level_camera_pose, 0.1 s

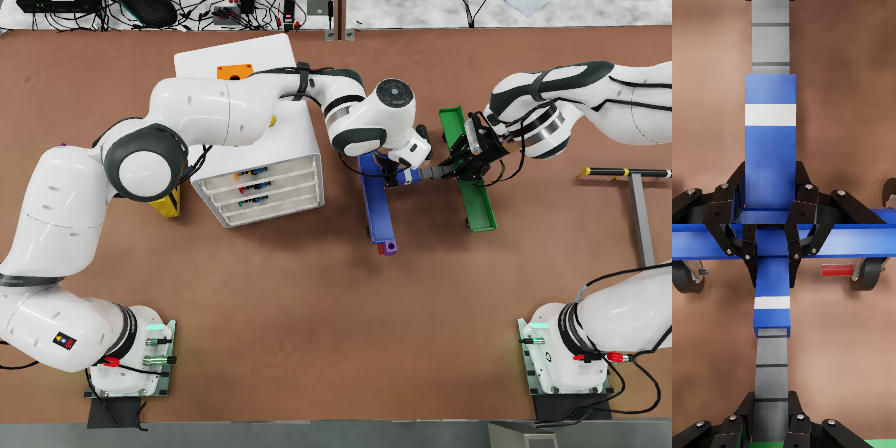R 290 963 519, -61 79 -7, -13 -1 99, 30. L 133 961 497, 8 100 0, 13 -1 -99, 39. Camera 1039, 0 93 36, 100 1 0
R573741380439579493487499599030 L533740374508600500513499401039

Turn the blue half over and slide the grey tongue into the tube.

R571741380439579493488500599000 L534740375509600500513499401000
